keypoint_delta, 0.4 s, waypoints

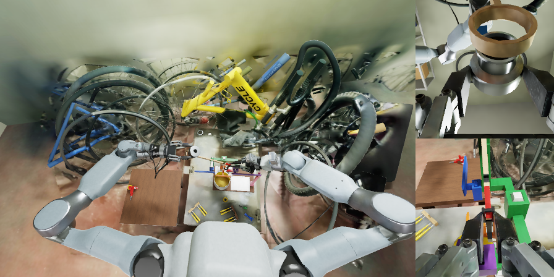R 110 938 328, -88 46 11, 12 -3 99, 12. L -76 795 342, 100 -2 -4, 4 -5 100, 50. Camera 1187, -1 89 46, 100 1 0

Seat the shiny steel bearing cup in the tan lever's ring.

R505510501492481509488481485 L500500500498502457502498543
